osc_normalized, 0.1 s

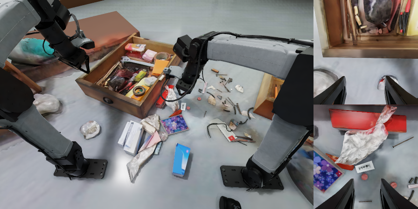R 321 -84 121, 16 15 -98, 91 -40 8, 35. L 341 348 228, 20 1 -98, -39 -91 -9, 52. Camera -86 -7 557, 60 7 -80, 6 -100 -4

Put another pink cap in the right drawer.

[-0.014, -0.052, -0.059, -0.016, 0.013, 0.010, 0.30, 0.000, 0.000, 0.000, 0.000, 0.000, 0.000, -0.05]
